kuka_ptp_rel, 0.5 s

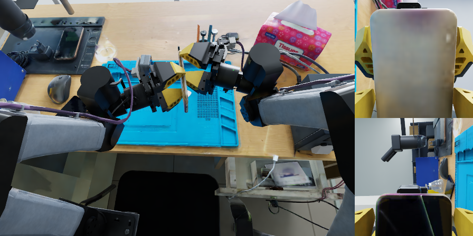R joints 25 121 59 64 -52 93, 401 69 155, 24 97 1, -3 2 -100, 71. L joints -8 97 28 65 53 -88, 345 74 158, 49 -87 -5, 5 -3 100, 70. Camera 79 17 552, 40 12 -91, 13 -99 -7

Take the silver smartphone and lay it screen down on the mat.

R: PTP_REL {A1 -2.28, A2 -1.56, A3 -3.45, A4 2.00, A5 -2.34, A6 0.08}
R: GRIP(92.7)
L: PTP_REL {A1 -0.02, A2 -0.06, A3 -0.25, A4 -0.09, A5 -1.10, A6 0.39}
L: GRIP(28.9)
